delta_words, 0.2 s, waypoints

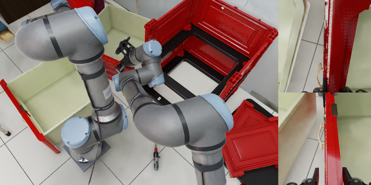R -110 934 718, -56 77 30, 49 1 87, 41. L -275 937 808, 31 94 -16, 45 0 89, 14. Camera 1119, 0 86 51, 100 0 0

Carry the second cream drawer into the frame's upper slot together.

R right 1 down 1 away 1 tipaway 0 close 40 L right 0 cw 1 close 14
